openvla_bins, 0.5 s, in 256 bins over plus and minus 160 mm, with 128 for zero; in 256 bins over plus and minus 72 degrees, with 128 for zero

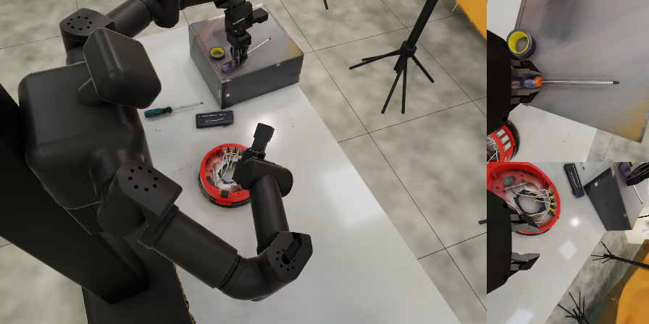R 76 17 1177, 32 2 95, 90 31 -31, 49. L -18 -408 1423, -2 53 85, 65 65 -39, 30. Camera 1189, 0 -52 -85

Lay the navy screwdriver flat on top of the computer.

128 128 128 128 128 128 119 128 126 125 128 128 129 124
